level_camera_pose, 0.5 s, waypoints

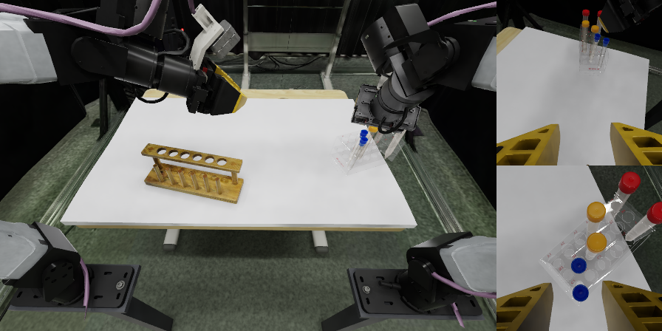R 261 302 389, 22 79 57, 93 0 -36, 34. L -23 224 365, 84 47 26, 34 -8 -94, 35. Camera 466, -1 75 66, 100 1 0
R565575347522579557593500464034 L494556341584547526534492406035

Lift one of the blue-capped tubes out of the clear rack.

R566577349526576559591501459034 L504555341591538517519499402034
